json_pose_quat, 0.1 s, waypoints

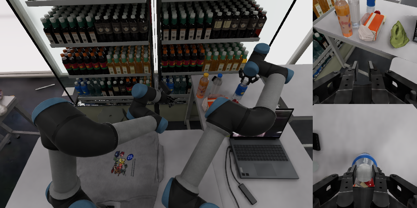R 808 -647 192, 12 -11 -99, -67 -74 0, 30. L 603 -133 221, 34 -66 -67, -89 -46 0, 20. Camera -54 -59 987, 64 3 -77, 2 -100 -2
{"right": {"position": [0.808, -0.647, 0.192], "rotation": [0.028, 0.929, -0.360, 0.078], "gripper": 0.030}, "left": {"position": [0.603, -0.133, 0.221], "rotation": [0.210, 0.782, -0.473, 0.347], "gripper": 0.020}}

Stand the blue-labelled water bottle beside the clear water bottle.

{"right": {"position": [0.817, -0.626, 0.200], "rotation": [0.032, 0.925, -0.370, 0.080], "gripper": 0.000}, "left": {"rotation": [0.210, 0.783, -0.473, 0.347]}}
